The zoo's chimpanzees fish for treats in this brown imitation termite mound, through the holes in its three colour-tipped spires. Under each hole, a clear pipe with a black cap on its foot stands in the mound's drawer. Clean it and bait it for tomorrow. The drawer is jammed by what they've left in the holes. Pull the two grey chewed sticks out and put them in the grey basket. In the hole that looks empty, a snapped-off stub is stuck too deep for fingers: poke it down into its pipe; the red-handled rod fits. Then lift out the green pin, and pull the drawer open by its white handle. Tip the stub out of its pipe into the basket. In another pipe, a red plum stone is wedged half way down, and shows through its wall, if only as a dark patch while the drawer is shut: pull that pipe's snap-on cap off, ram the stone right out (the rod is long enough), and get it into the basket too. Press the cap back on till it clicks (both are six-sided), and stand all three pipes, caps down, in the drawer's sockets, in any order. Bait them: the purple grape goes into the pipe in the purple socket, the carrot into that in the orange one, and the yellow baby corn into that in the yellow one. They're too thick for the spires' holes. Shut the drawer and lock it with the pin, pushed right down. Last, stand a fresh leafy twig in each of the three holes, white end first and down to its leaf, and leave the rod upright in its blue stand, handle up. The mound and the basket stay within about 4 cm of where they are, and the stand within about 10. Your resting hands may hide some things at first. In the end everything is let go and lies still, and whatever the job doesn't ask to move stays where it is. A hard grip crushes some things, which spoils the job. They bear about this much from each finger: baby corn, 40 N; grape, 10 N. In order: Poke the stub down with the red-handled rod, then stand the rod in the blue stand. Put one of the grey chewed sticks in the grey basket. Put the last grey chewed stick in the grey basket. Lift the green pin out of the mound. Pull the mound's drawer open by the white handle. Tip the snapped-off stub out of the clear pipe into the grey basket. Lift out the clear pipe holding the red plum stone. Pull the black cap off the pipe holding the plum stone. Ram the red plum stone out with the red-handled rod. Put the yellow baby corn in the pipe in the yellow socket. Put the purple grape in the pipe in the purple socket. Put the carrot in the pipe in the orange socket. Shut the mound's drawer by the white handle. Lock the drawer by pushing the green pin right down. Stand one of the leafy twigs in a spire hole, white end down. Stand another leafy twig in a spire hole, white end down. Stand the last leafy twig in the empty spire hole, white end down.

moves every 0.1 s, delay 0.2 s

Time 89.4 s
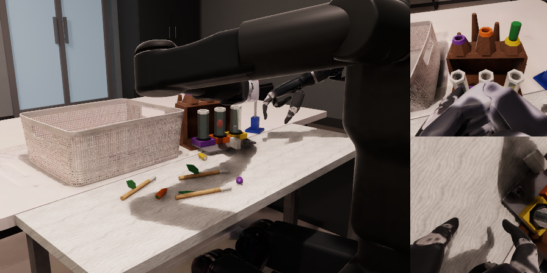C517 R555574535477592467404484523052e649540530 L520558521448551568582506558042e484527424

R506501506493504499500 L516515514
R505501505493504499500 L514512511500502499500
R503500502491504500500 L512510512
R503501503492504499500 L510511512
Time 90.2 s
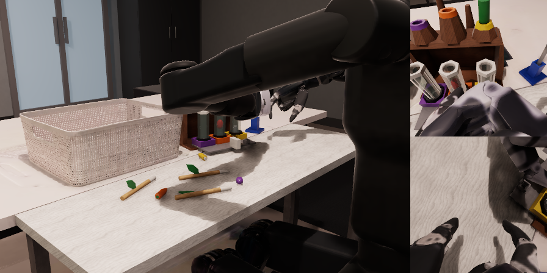C517 R559574538475583450407493535052e650540530 L530569532449551570583507555042e493536435

R503501502490504499500 L500502507
R502501503489505499500 L498501508
R501500502490505500500 L498500507
R501501501494503500500 L500499505
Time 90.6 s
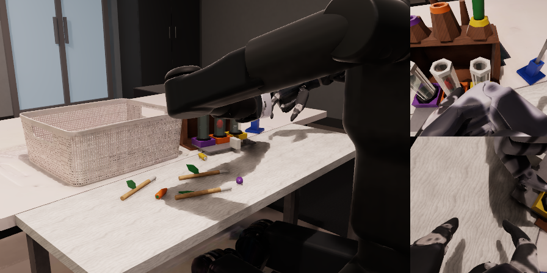C517 R560574539474578443408498539052e650540530 L530571534450551570583506555042e495538436

L501499503
L502499502
L501499501
L501499501
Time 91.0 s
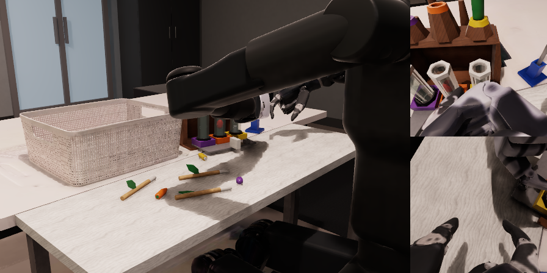C517 R560574539472575440409500542052e650541530 L530571535449551569583507555042e496538437

L501499501
hold
hold
hold
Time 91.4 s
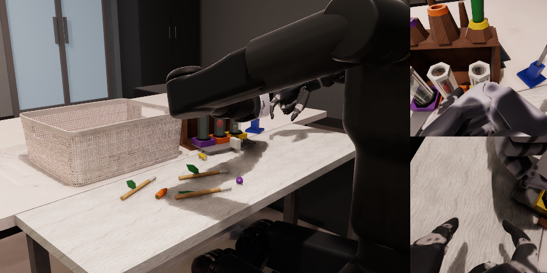C517 R560574539472574439409501542052e650541530 L530571536450551570583506555042e496538437

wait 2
L497499505
L494499509
L492498511
L493497509
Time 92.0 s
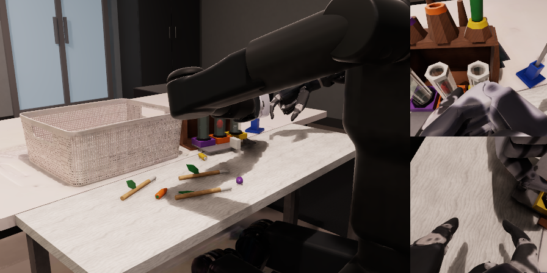C517 R560574539472574439409501542052e650541530 L529571536451552570583505555042e496539437

L494497508
L495498507
L495498507
L497498505
